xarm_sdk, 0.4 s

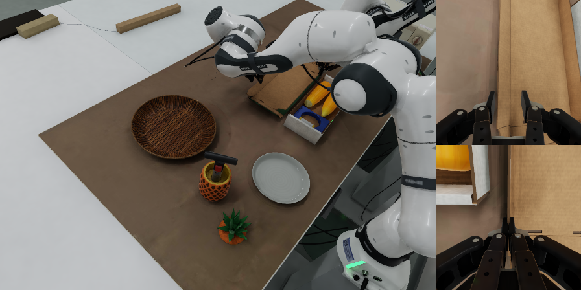R 500 -140 29, -3 5 -100, 100 8 -3, 4. L 645 150 52, -30 -54 -79, -92 -7 40, 38. Camera 237 973 761, 33 -52 -79, -74 -66 13
right.set_servo_cartesian([500.1, -139.9, 28.8, -178.4, -3.3, 94.8])
right.set_gripper_position(36)
left.set_servo_cartesian([645.2, 150.5, 51.7, 153.3, -28.2, -72.2])
left.set_gripper_position(366)

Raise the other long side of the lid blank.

right.set_servo_cartesian([503.7, -135.1, 7.8, -179.1, -4.1, 94.9])
right.set_gripper_position(0)
left.set_servo_cartesian([649.9, 153.1, 49.5, 152.8, -28.8, -71.4])
